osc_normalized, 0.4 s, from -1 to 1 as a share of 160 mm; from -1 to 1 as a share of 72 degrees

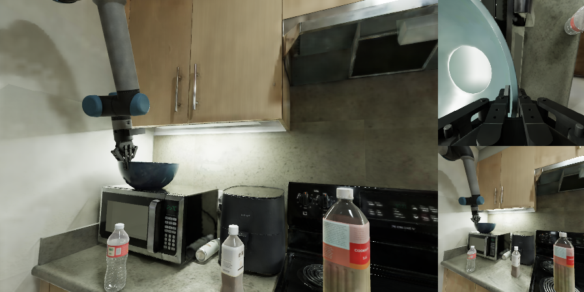R 681 212 391, 24 0 -97, -97 0 -24, 6. Camera -27 -488 412, 93 37 8, 36 -93 3

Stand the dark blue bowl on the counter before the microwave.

[-0.187, 0.031, 0.188, 0.000, 0.000, 0.000, 1.00]
